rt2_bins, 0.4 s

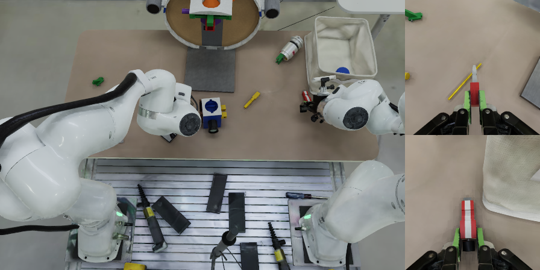R 424 -366 17, 62 11 -77, 17 -98 0, 22. L 408 194 78, 66 37 -66, 56 -83 10, 13. Camera -245 18 1165, 42 2 -91, 2 -100 -1

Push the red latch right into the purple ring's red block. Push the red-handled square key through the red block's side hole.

0 128 128 128 128 128 128 255 144 154 154 80 141 153 255
